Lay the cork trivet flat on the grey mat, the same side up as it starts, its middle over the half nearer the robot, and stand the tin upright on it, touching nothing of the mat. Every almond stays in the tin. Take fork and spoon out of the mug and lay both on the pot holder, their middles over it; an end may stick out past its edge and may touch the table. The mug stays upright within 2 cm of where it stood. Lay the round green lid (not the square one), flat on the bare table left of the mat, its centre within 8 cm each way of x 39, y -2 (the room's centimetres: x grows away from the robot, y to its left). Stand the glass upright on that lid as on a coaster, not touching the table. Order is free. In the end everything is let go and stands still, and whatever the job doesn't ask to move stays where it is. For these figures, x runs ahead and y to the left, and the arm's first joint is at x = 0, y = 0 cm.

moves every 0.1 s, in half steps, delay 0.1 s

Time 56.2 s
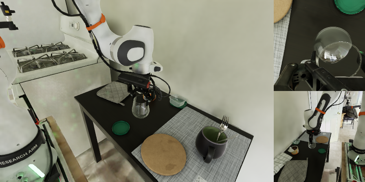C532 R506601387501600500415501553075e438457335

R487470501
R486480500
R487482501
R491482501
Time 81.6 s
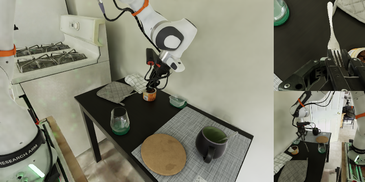C532 R514592408458590512506490599023e456469345

R426530560502522518490
R439526550503518512490
R437528551503518512490
R437530553501520513490
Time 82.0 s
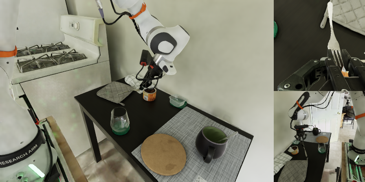C532 R505596415452587514514492599023e457471348

R429532560502522515490
R442526547502518511490
R442528550502518511490
R438528552501520513490
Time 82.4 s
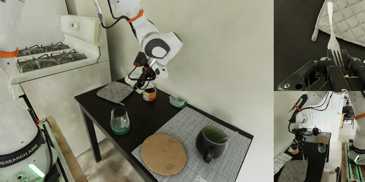C532 R498599422448584517521494598023e457473350

R429532560502524515490
R442526547503520512490
R441530548500520512490
R439532550501520513490
